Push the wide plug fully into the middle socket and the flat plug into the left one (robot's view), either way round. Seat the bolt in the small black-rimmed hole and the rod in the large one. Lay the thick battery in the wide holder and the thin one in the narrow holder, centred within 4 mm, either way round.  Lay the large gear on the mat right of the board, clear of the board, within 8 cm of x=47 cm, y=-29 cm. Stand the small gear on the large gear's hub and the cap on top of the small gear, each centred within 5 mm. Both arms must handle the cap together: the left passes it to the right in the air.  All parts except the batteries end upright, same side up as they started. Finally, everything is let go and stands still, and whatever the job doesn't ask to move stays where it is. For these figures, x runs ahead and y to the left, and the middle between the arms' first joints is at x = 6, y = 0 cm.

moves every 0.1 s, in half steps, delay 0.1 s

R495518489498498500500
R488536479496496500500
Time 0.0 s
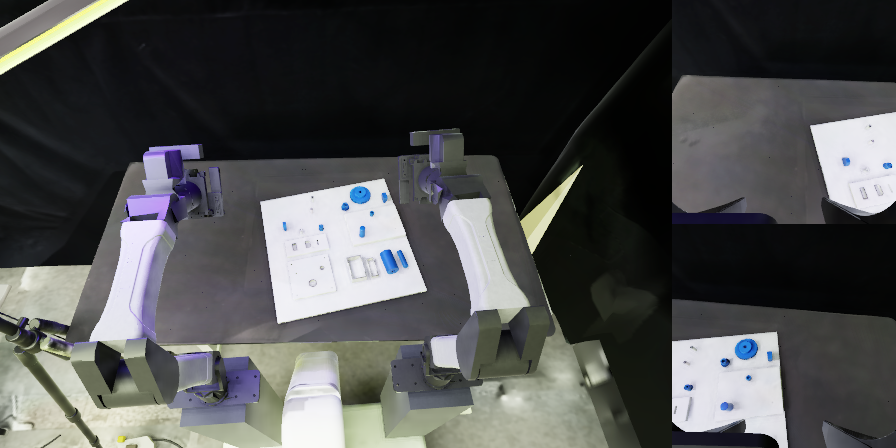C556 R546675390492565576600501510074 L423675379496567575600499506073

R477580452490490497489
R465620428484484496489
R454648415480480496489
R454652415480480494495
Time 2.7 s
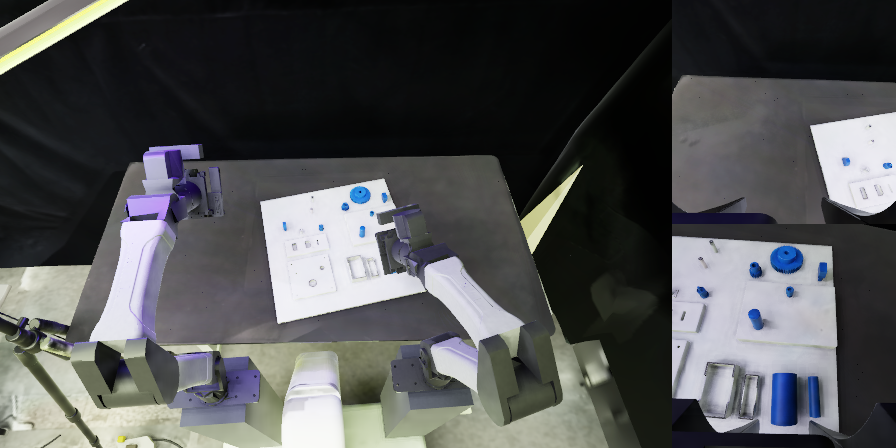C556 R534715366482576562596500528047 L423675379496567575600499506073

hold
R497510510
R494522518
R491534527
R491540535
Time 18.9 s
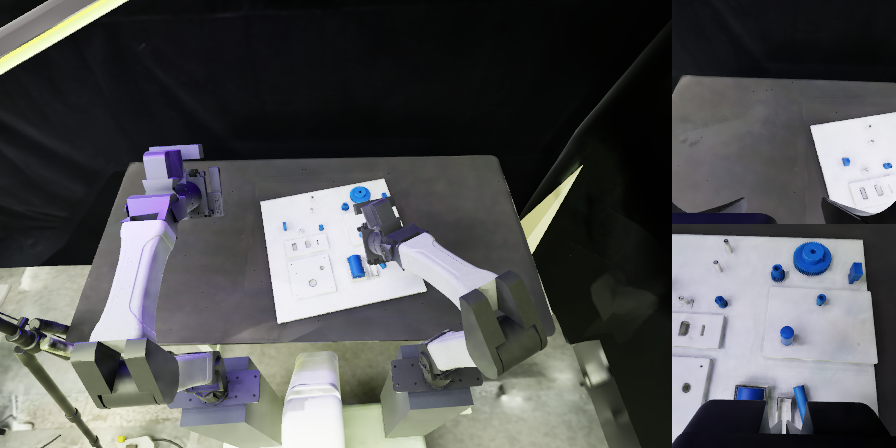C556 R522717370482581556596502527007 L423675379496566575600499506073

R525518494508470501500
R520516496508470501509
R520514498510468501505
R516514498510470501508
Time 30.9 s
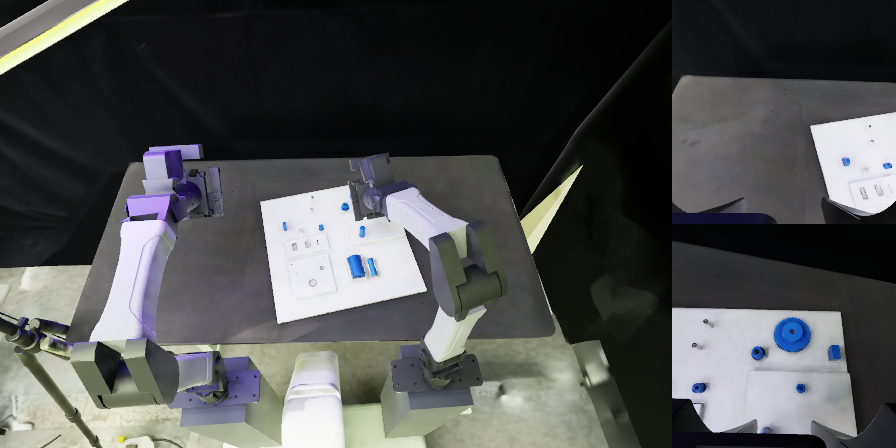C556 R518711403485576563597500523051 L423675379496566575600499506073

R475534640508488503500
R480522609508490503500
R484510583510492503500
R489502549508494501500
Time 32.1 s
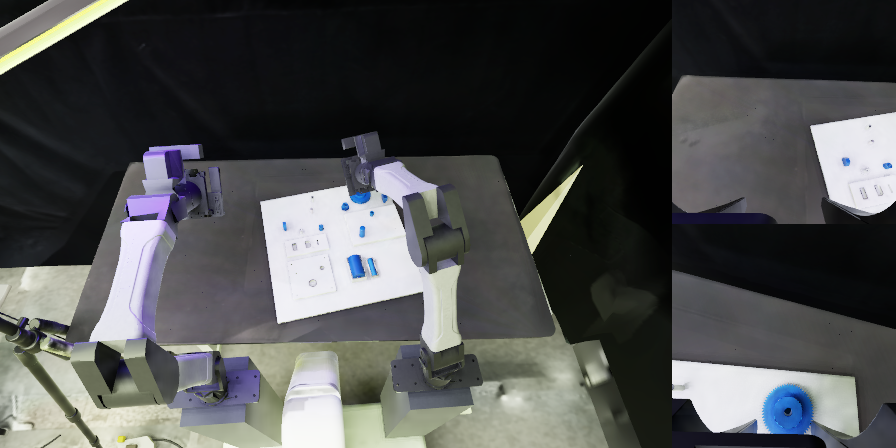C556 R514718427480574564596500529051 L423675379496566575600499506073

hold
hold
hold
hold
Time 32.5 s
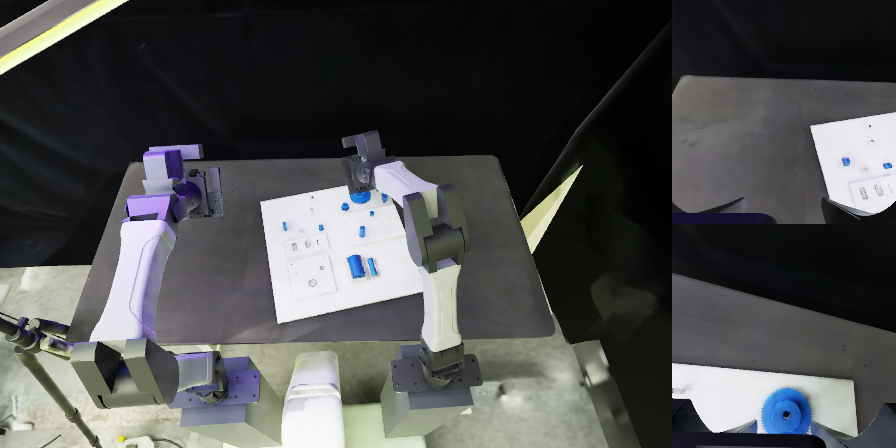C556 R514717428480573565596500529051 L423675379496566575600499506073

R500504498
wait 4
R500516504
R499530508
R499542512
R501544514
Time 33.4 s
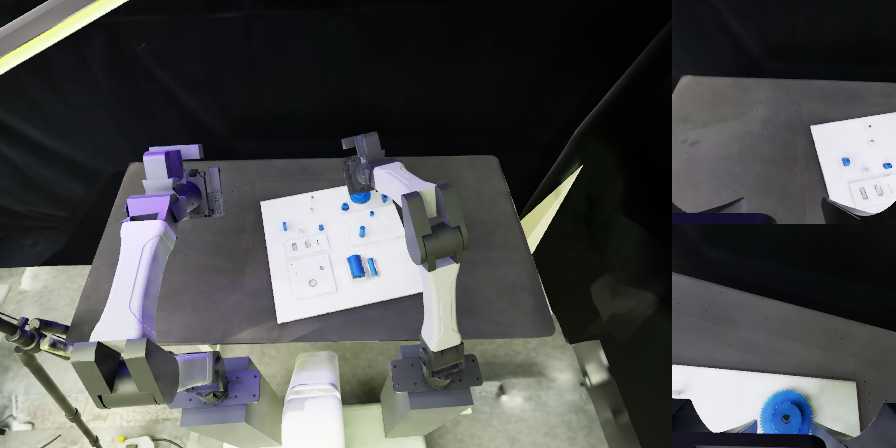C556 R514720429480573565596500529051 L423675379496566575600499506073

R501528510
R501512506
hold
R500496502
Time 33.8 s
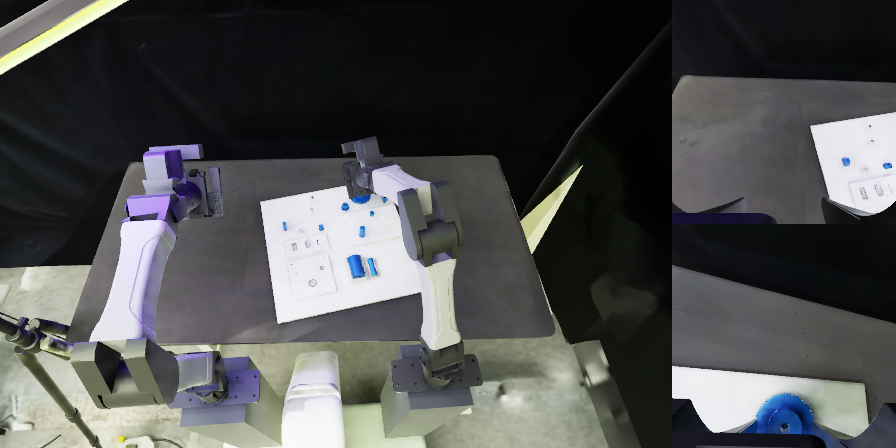C556 R514725430480574564596500529051 L423675379496566575600499506073

hold
hold
hold
hold
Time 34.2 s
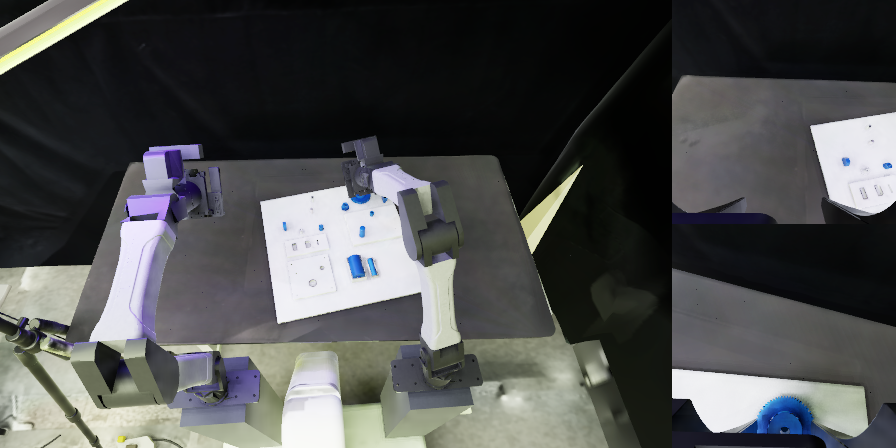C556 R514724431480573565596500529051 L423675379496566575600499506073

hold
R500500496498500500460
R500500496498500500460
R500500496498500500462
R502500496498500500471
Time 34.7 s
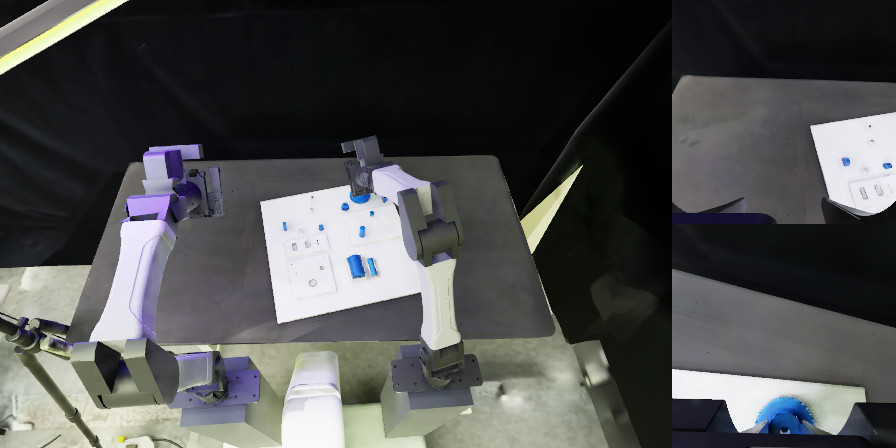C556 R514724431480573565596500529029 L423675379496566575600499506073

R502500496498500500471
R502500496498500500471
R500494496
R500486496500500500490
R500474496502500500490
R500462496504500500490
R500450496506500501490
R500436500510500503490
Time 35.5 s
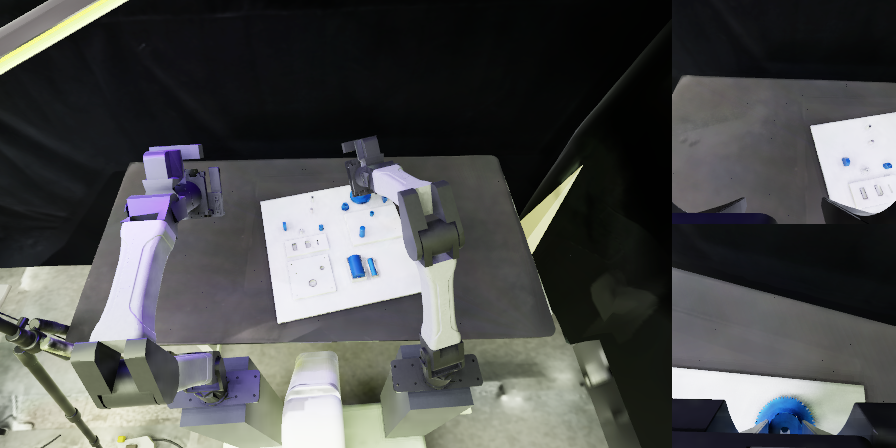C556 R514724430480574564596500529029 L423675379496566575600499506073

R518420504510498503490
R538412506508496501490
R580414508506488501490
R610416510504482498490
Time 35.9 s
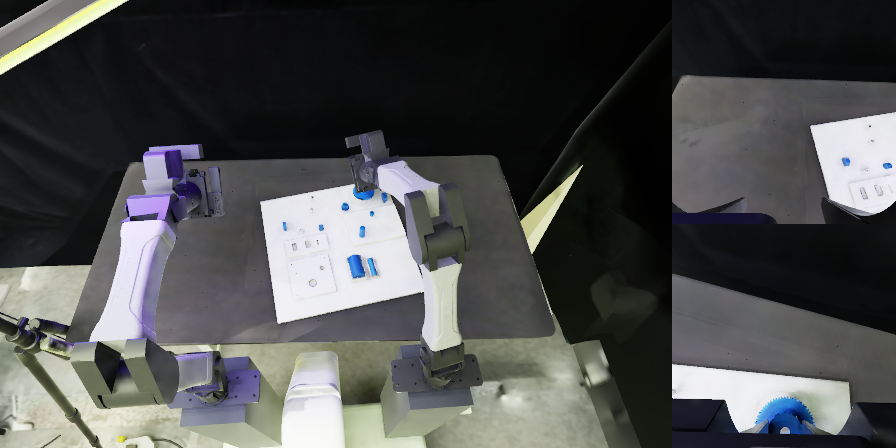C556 R518717429479573565595501530029 L423675379496566575600499506073

R604428506504478498490
R581440498504478498490
R560458466504474500490
R550468440504470500490
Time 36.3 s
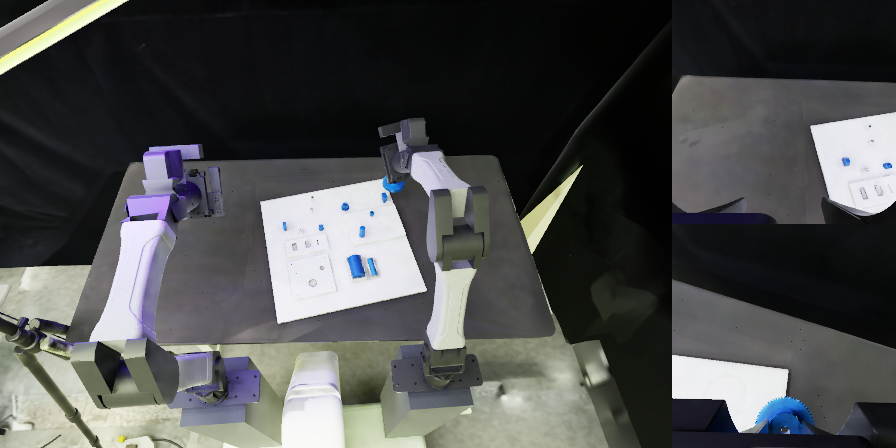C556 R538711430477574563594500534029 L423675379496566575600499506073

R566500416502468500490
R587530408502470498490
R584554420502472498490
R568562438506472499490
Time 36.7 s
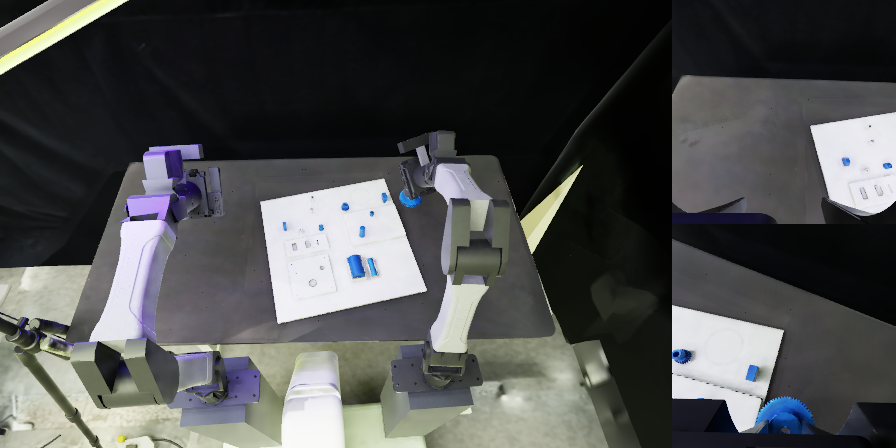C556 R551714416469576557590503544029 L423675379496566575600499506073

R530548477512476499490
R506534505518480498490
R492516525520486498490
R491514529518490498490
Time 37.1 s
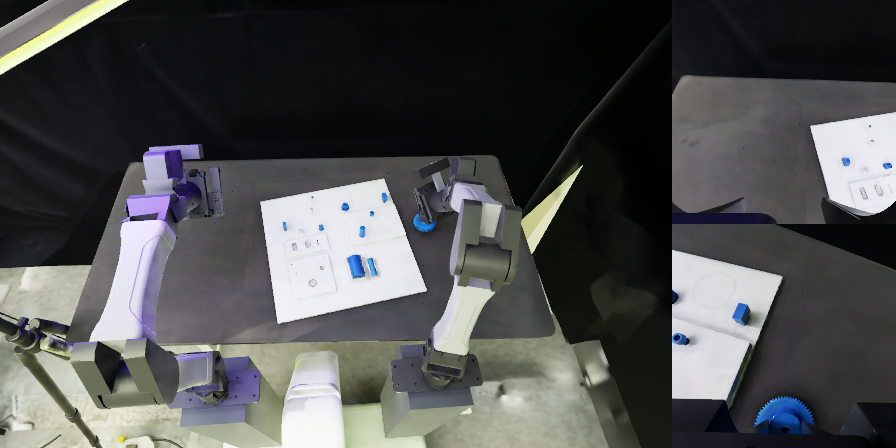C556 R559725406465577553586504550029 L423675379496566575600499506073

R494508526512494499490
R492508519508496501490
R493506515506496501490
R493504511
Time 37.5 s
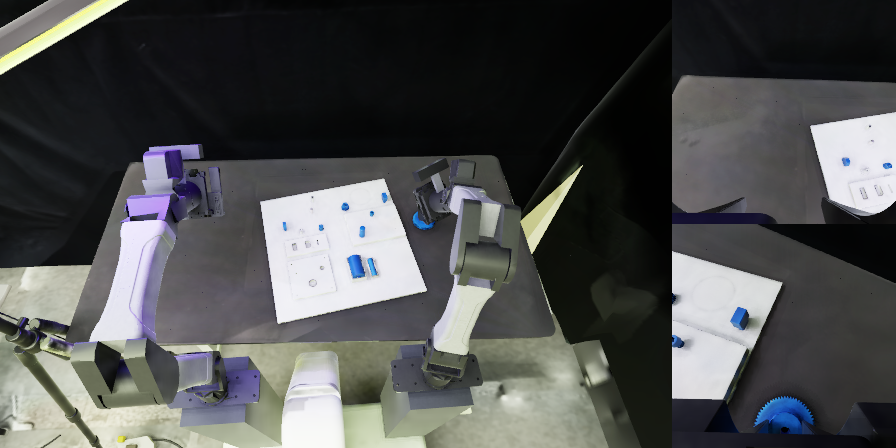C556 R559726408464575556585501552029 L423675379496566575600499506073

R493506509
R493508507
R493506507
R494506503
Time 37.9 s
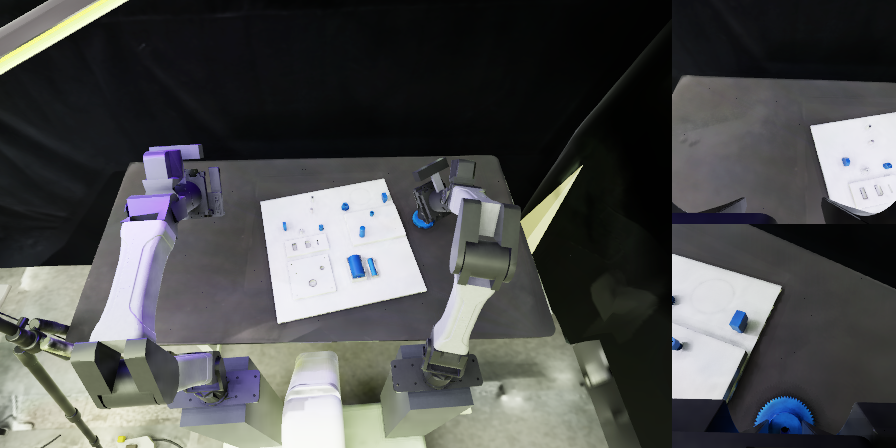C556 R558726410464574557585500553029 L423675379496566575600499506073

R494502501
R496502500
hold
hold
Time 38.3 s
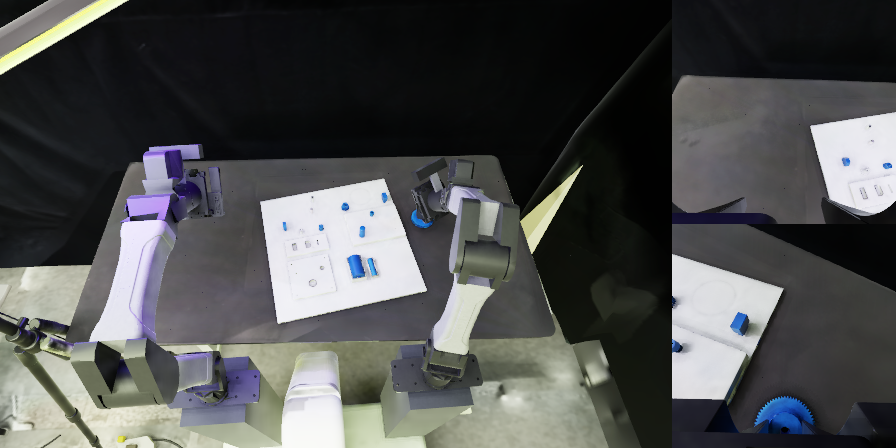C556 R558726410463573558584500554029 L423675379496566575600499506073

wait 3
R500502498498500500517
R500502498498500500517
R500502498498500500517
hold
hold
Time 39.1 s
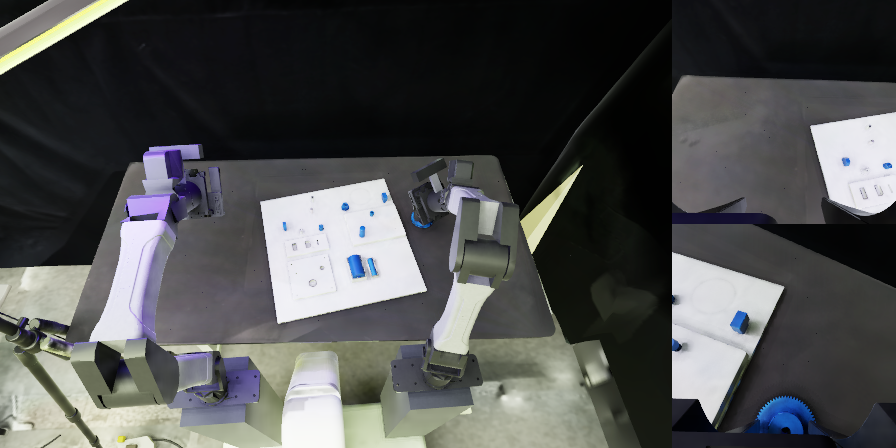C556 R558727410463574557584500554046 L423675379496566575600499506073

R500496500
R507480493
R511464485
R516442479
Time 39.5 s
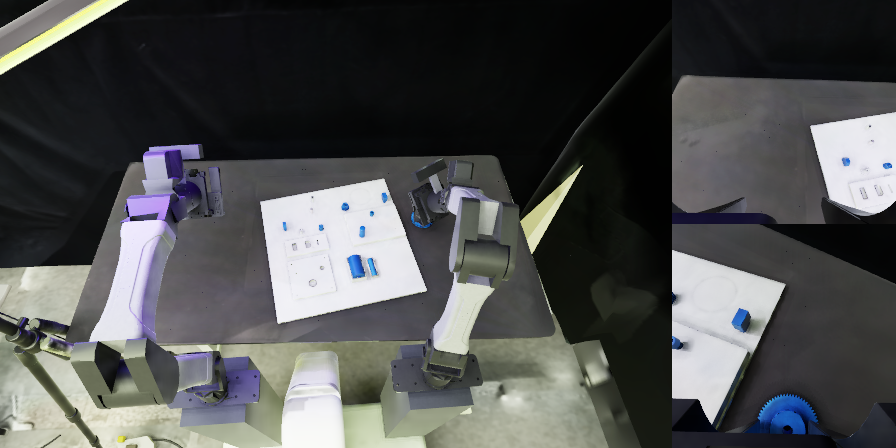C556 R557727409463574556584501554046 L423675379496566575600499506073

R516422475
R495424489508502499489
R471434505510502499489
R424448521508508499500
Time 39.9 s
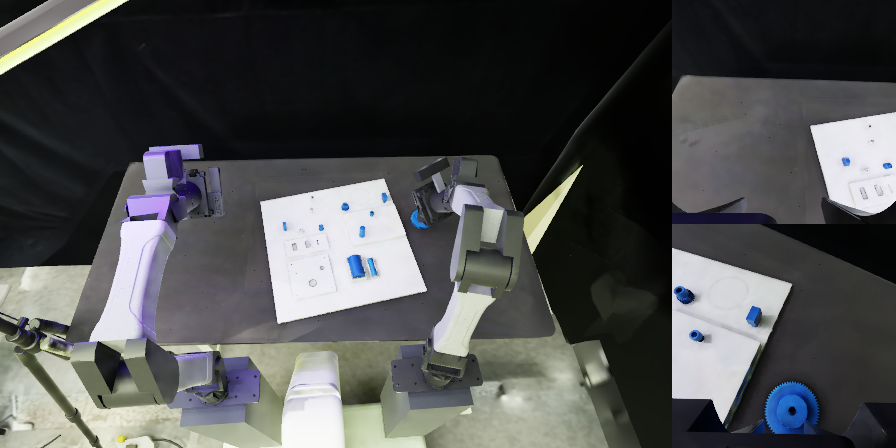C556 R557721405463575555584502554035 L423675379496566575600499506073

R385456529506514501500
R362452539506522501500
R361444551510528501500
R368446562514532499500
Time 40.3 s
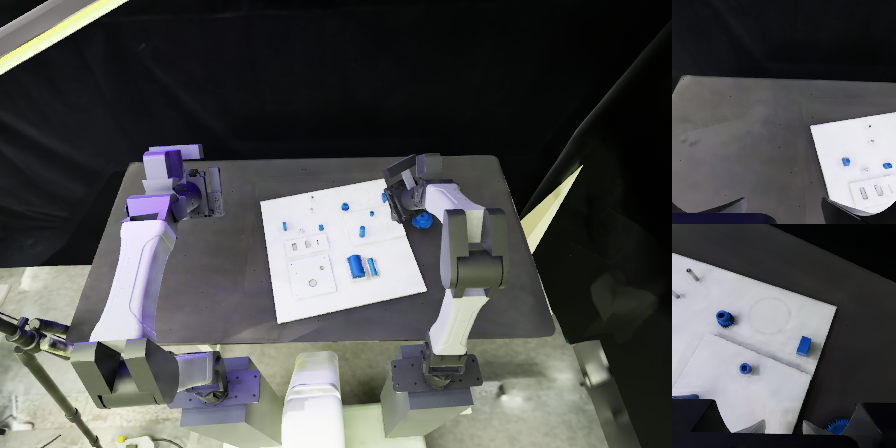C556 R536719405462577551583504556036 L423675379496566575600499506073

R369460566514534501500
R386492555508534501500
R401512547504534500500
R438512540504530500500
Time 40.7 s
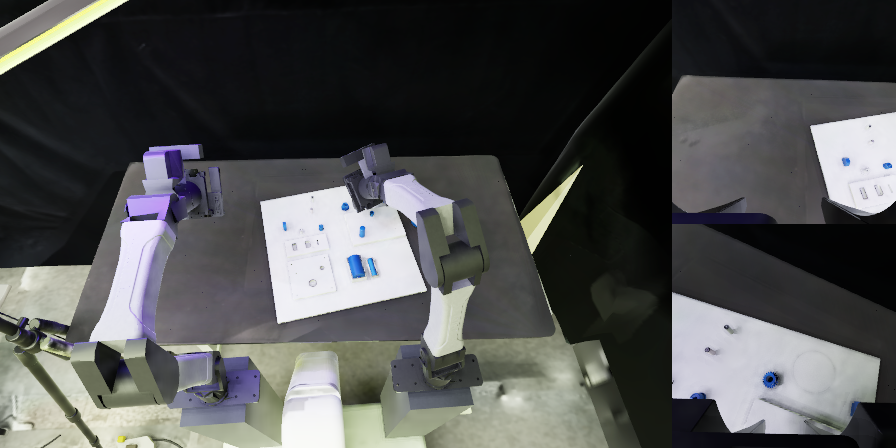C556 R511716411466575556586502551036 L423675379496566575600499506073

R460502538508526503500
R485488535510520503500
R497478534512516503500
R501476532512512503500
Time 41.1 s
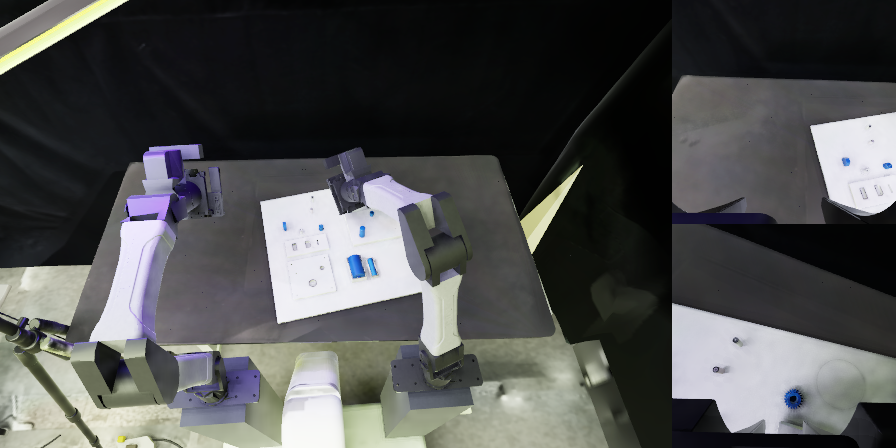C556 R503720412471577557590501544036 L423675379496566575600499506073

R503478528510510503500
R502480526510508503500
R502480526510508503500
R500482522508506503500
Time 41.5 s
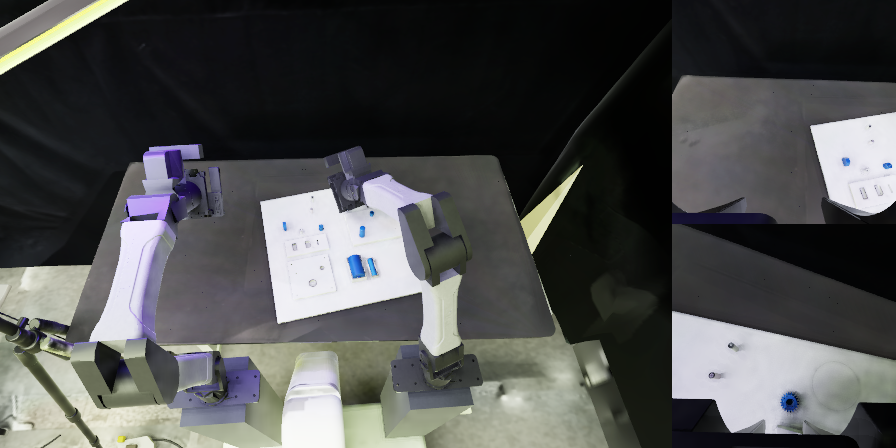C556 R504719413472576559591501542036 L423675379496566575600499506073

R500490516506504503500
R501496508
R502504500
R502506498
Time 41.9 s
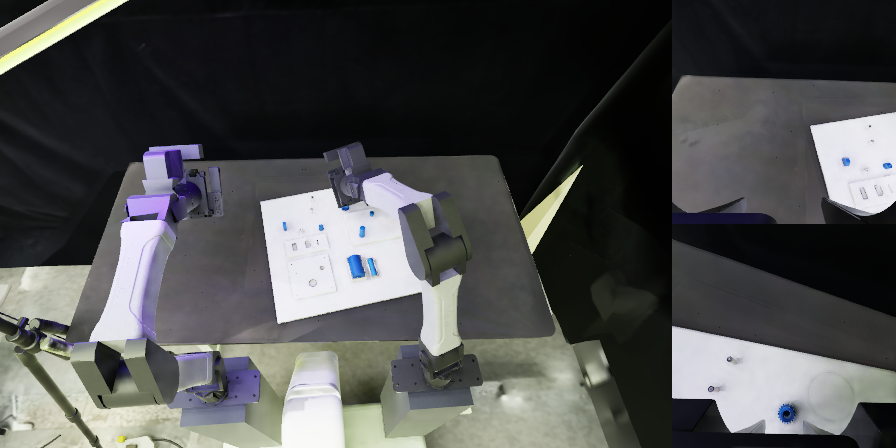C556 R503716416472573562592501540036 L423675379496566575600499506073

R502506496
R502504496
R502504496
R502504496
R502504496
R502504496
R502504496
R502504496
R502504496
R502504496
R500502496
R500502498
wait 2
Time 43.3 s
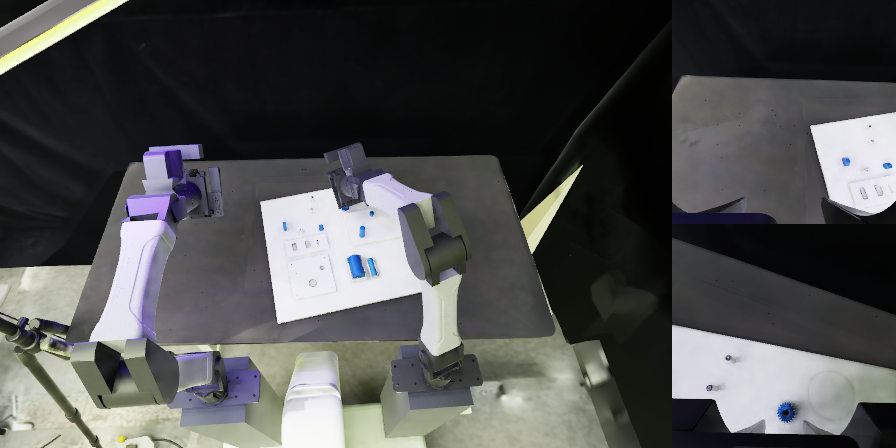C556 R503717416472574562592501540036 L423675379496566575600499506073

R497514506
R497528510
R496540516
R496546516
R497532514
R495514510
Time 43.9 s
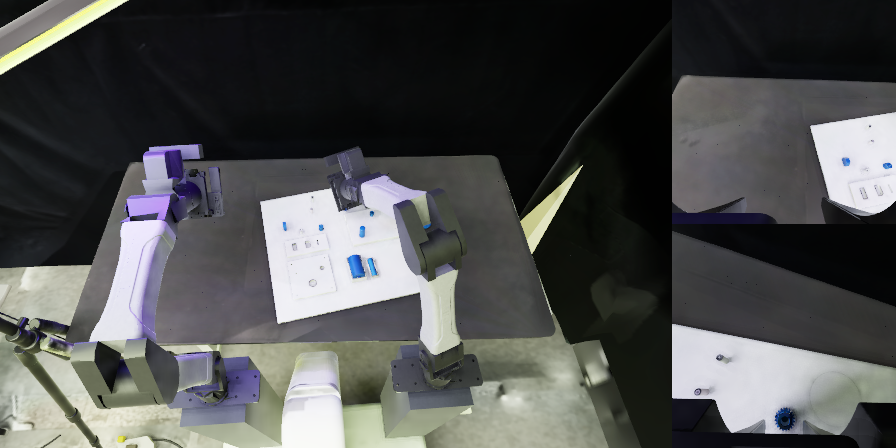C556 R503723417473575561592501540036 L423675379496566575600499506073

R495498510
R495494508
R495496506
R497496506
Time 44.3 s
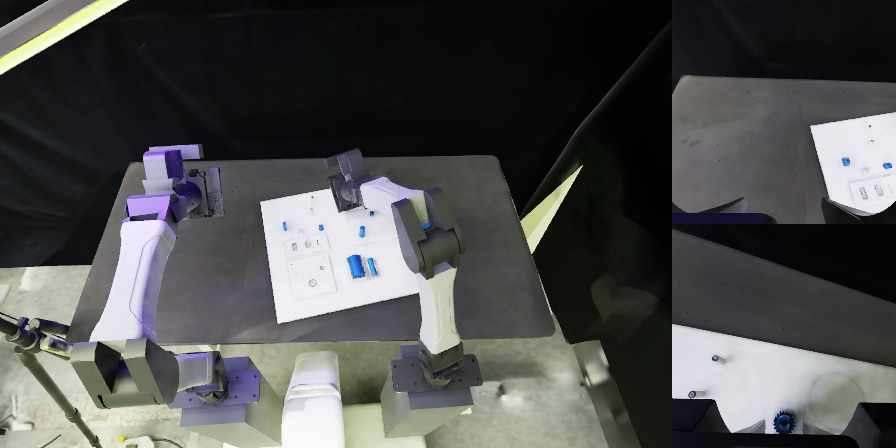C556 R503724418473574561592501540036 L423675379496566575600499506073

R498498504
hold
hold
hold
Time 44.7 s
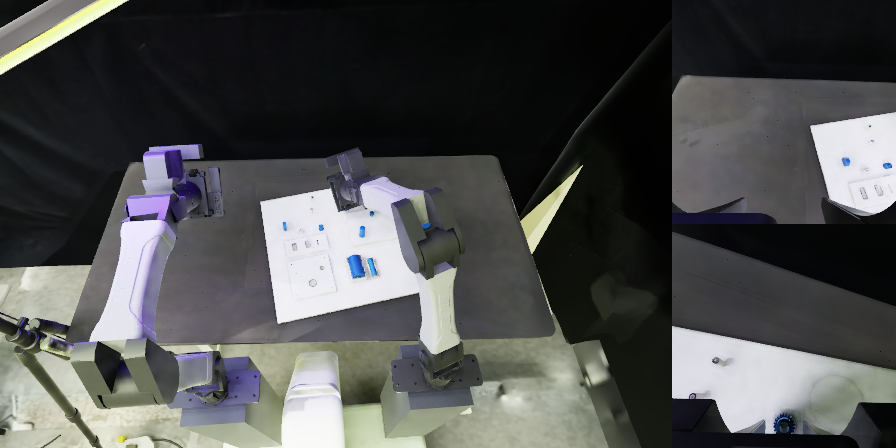C556 R503724418473574562592501540036 L423675379496566575600499506073

hold
R500500500500502500464
R500500500500502500464
R500500500500500500478
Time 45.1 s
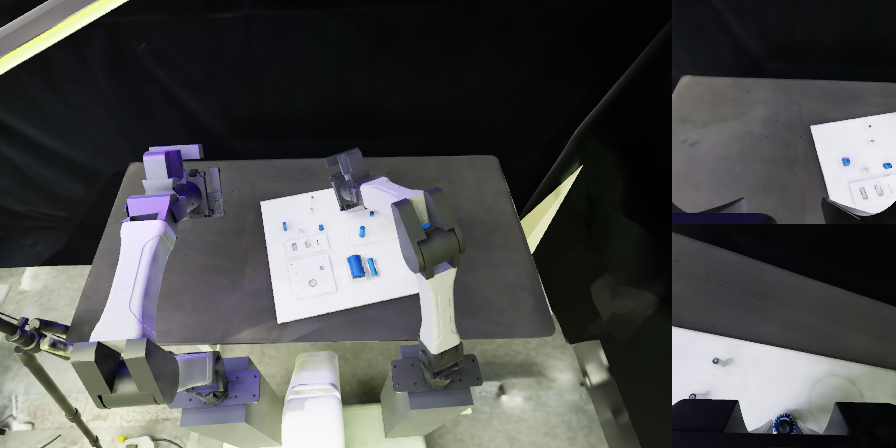C556 R503724418473574562592501540016 L423675379496566575600499506073

R500500500498500500488
R498500500498500500488
R498500500498500500488
R500492500500500500490
R500484500
R500472500504500500490
R500460500506500503490
R522448506
R541436508504496502490
R585412518504494500490
